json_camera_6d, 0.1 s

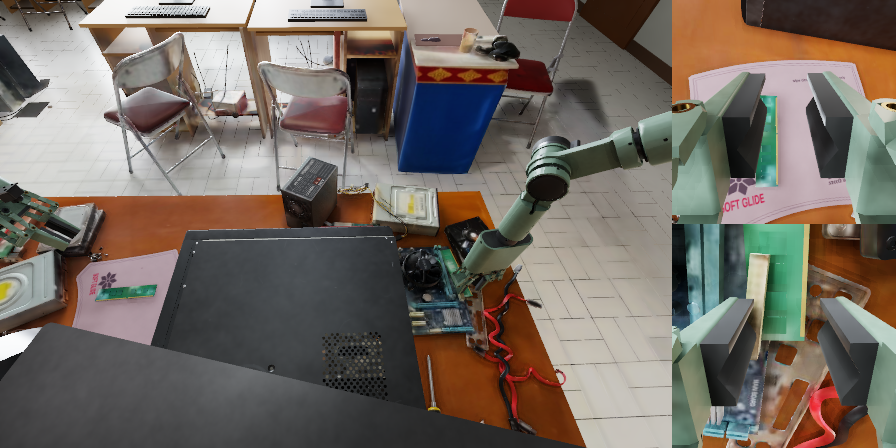R 311 144 747, -3 62 79, 98 -13 14, 32. L -511 23 602, 65 54 53, 8 64 -76, 20. Base. Head 12 52. Camera 708, 1 -61 -79
{"right": {"position": [0.311, 0.144, 0.747], "rotation": [-0.193, -0.777, 0.599, 0.981, -0.133, 0.144], "gripper": 0.032}, "left": {"position": [-0.511, 0.023, 0.602], "rotation": [0.753, -0.539, -0.377, 0.082, 0.645, -0.760], "gripper": 0.020}, "base": [0.000, 0.000, 0.000], "head": [0.208, 0.907]}

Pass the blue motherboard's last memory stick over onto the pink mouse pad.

{"right": {"position": [0.311, 0.145, 0.747], "rotation": [-0.193, -0.776, 0.600, 0.981, -0.133, 0.144], "gripper": 0.035}, "left": {"position": [-0.511, 0.023, 0.602], "rotation": [0.753, -0.540, -0.377, 0.082, 0.645, -0.760], "gripper": 0.022}, "base": [0.000, 0.000, -0.001], "head": [0.208, 0.904]}
